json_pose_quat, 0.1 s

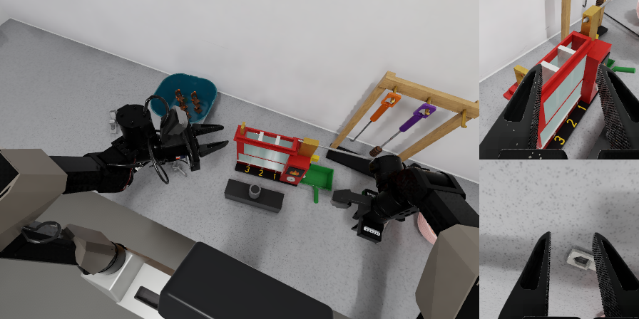R 355 -240 97, -13 1 -99, 99 4 -13, 33. L 354 158 279, 67 -73 -14, -73 -68 0, 40. Camera 128 4 727, 38 18 -91, 42 -91 0
{"right": {"position": [0.355, -0.240, 0.097], "rotation": [0.052, -0.690, -0.721, 0.042], "gripper": 0.033}, "left": {"position": [0.354, 0.158, 0.279], "rotation": [0.260, 0.692, -0.303, 0.601], "gripper": 0.040}}

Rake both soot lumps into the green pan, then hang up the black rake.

{"right": {"position": [0.354, -0.248, 0.094], "rotation": [0.032, -0.633, -0.771, 0.061], "gripper": 0.034}}
